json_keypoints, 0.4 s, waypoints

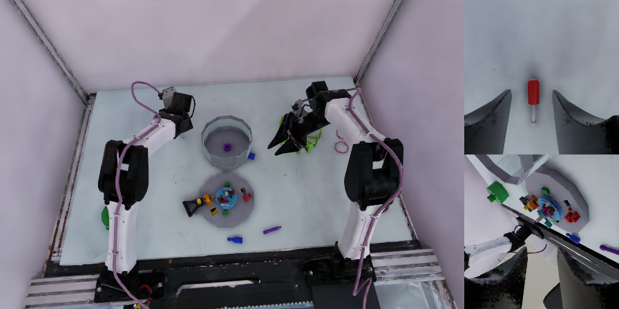R 358 -151 154, 2 71 -70, -37 -65 -67, 28. L 550 179 34, 67 23 -71, 34 -94 1, 41. Camera -91 5 923, 49 -2 -87, -7 -100 -1
{"right": {"points": [355.0, -236.2, 238.2, 366.4, -135.2, 170.0, 348.7, -166.2, 138.0]}, "left": {"points": [469.9, 151.0, 118.6, 560.5, 150.5, 34.2, 539.9, 208.0, 33.8]}}

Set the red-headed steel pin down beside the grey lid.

{"right": {"points": [355.1, -236.1, 238.3, 366.6, -134.9, 170.3, 348.4, -166.5, 137.8]}, "left": {"points": [476.0, 152.0, 105.9, 567.0, 150.9, 21.8, 546.0, 209.2, 21.1]}}
